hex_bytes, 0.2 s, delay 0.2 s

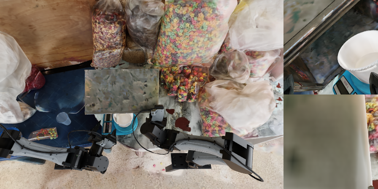R 86 794 334, -2 32 95, 100 -2 3, 20. L -154 778 232, 29 11 95, 77 57 -30, 86. Camera 943, 2 88 47, 100 -2 0

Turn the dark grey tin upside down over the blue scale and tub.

800800800800800800FFF89480681C7CE8439CB010
